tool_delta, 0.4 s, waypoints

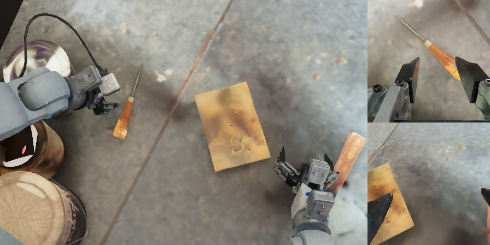R 291 1091 211, 14 57 81, 98 1 -18, 101. L -185 1155 364, 33 91 26, 45 8 -89, 43. Camera 1329, 0 97 25, 100 0 0

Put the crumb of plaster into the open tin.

L590506637511518467501
